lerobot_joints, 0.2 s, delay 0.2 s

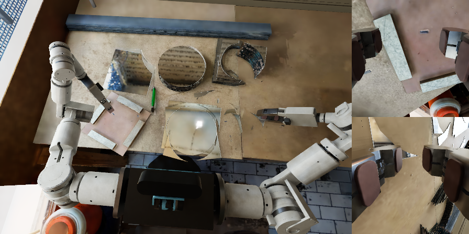R joints -132 -59 61 -74 42 -82 -42, 466 -513 28, 21 71 -68, 21 64 74, 48. L joints -150 -74 113 -107 -71 149 -22, 439 435 91, -7 -2 -100, -68 -73 6, 102. Camera 68 -9 1088, 31 2 -95, 8 -100 1
{"right_j1.pos": -131.8, "right_j2.pos": -59.4, "right_j3.pos": 61.0, "right_j4.pos": -74.5, "right_j5.pos": 41.7, "right_j6.pos": -82.2, "right_j7.pos": -41.6, "right_grip.pos": 47, "left_j1.pos": -149.9, "left_j2.pos": -73.6, "left_j3.pos": 113.5, "left_j4.pos": -107.1, "left_j5.pos": -70.8, "left_j6.pos": 148.8, "left_j7.pos": -22.3, "left_grip.pos": 100}

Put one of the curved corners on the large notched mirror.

{"right_j1.pos": -128.3, "right_j2.pos": -58.4, "right_j3.pos": 56.3, "right_j4.pos": -79.6, "right_j5.pos": 42.7, "right_j6.pos": -79.9, "right_j7.pos": -43.7, "right_grip.pos": 50, "left_j1.pos": -149.9, "left_j2.pos": -73.6, "left_j3.pos": 113.5, "left_j4.pos": -107.1, "left_j5.pos": -70.8, "left_j6.pos": 148.8, "left_j7.pos": -22.3, "left_grip.pos": 100}
